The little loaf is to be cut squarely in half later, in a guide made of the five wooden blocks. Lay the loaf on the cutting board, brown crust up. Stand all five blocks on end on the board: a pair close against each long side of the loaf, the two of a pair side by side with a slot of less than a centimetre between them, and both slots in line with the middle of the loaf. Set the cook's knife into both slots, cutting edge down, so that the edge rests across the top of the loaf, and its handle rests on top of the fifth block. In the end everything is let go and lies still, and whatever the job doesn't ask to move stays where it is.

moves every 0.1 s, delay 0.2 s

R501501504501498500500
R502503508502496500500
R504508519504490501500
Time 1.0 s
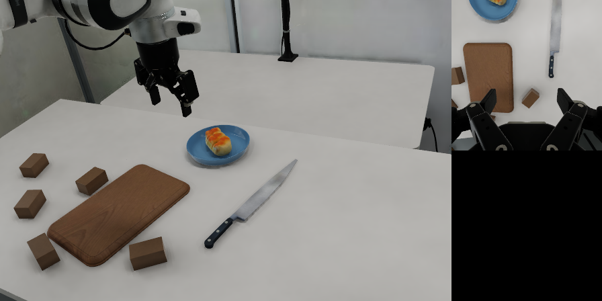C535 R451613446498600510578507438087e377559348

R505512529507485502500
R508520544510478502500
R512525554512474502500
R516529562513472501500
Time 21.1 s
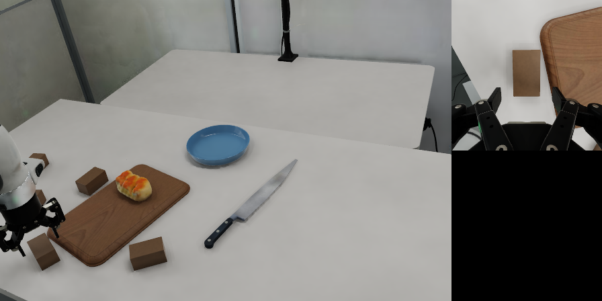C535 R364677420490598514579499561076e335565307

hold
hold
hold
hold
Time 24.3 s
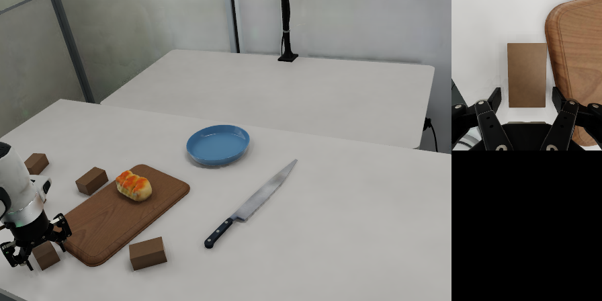C535 R364688420490599514579499562076e339561316

R499500499499500500460
R500500499499500500460
R500500499499500500460
R500500499499500500460
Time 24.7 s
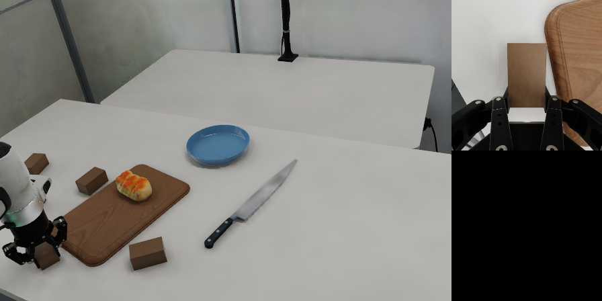C535 R364688420490598514579499562046e339561316

R500500499499500500460
hold
hold
hold
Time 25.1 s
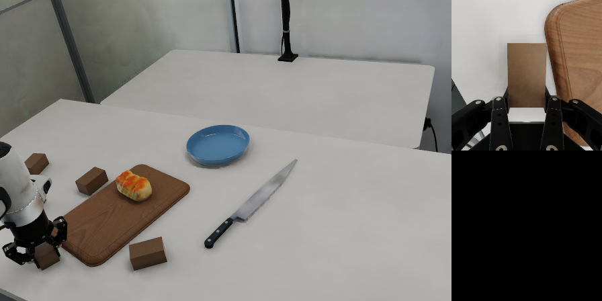C535 R364688420489598514579500562046e339561316

hold
hold
hold
hold
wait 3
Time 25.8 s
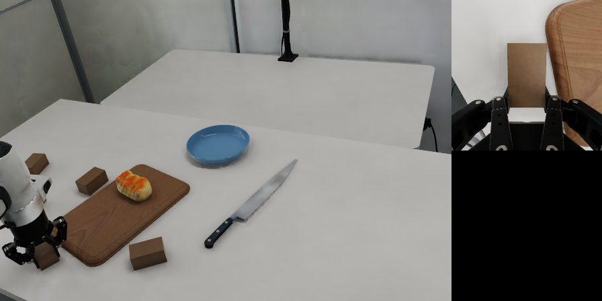C535 R364688420489599513579500562046e339561316

R500493500
R500486500
R503471502499500499490
R507457505499501497490
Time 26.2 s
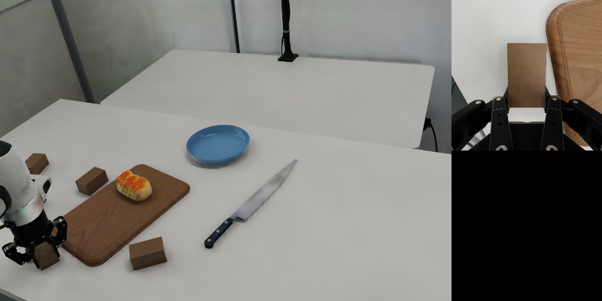C535 R364688419489599512578501563046e338562315

R517446513495500491490
R525440520491500485490
R532445527487499481490
R535452533485499479490
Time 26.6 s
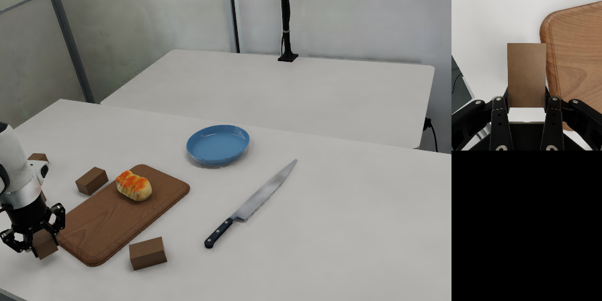C535 R368676422496600506577499564046e335563316

R536463538483499480490
R536470543482499482490
R534477545483499485490
R533480547484499487490
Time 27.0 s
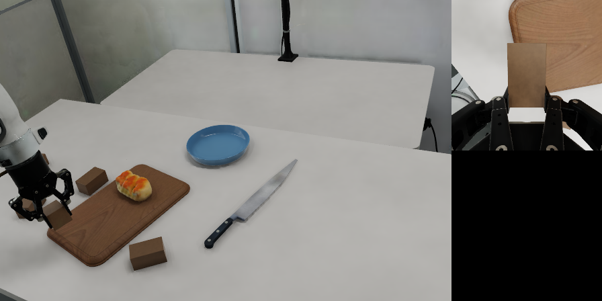C535 R381662429522597489574491567046e335562326

R529484546485499489490
R525487545487499490490
R522489545488499492490
R521492545489499493490
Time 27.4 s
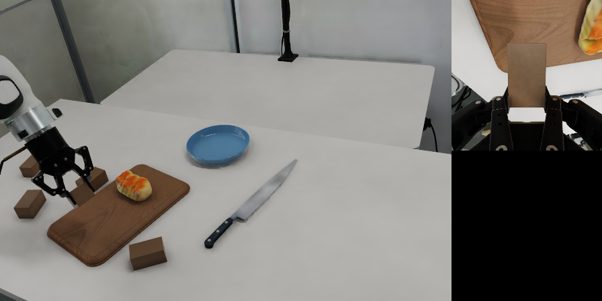C535 R395655438542586472570489570046e350559344

R523495548488500493490
R525499550486500492490
R525504553483500491490
R526507554481500489490
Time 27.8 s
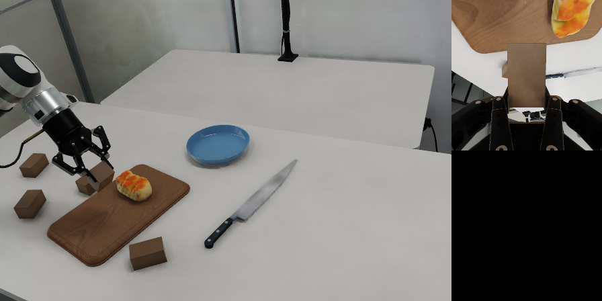C535 R407648448556574462567488573046e374564361

R525509554480500488490
R525508554479500487490
R524509552477499487490
R523509551476499487490
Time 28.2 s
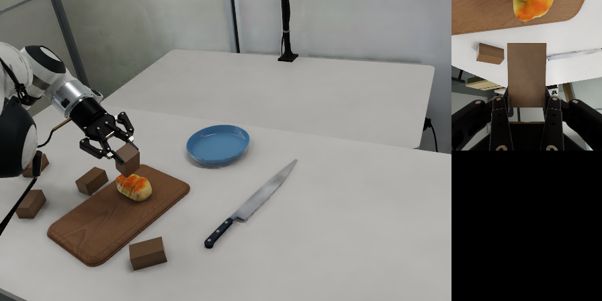C535 R421646460567554449566489575046e386579382

R517517548477499488490
R512524546478500488490
R500534538482500491490
R489541531486500494490
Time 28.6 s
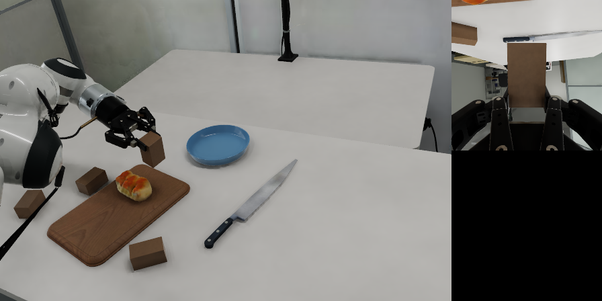C535 R433646472575529440564494577046e382599400

R477546522491500498490
R471546517494499501490
R469540513497498502490
R471533511498498502490
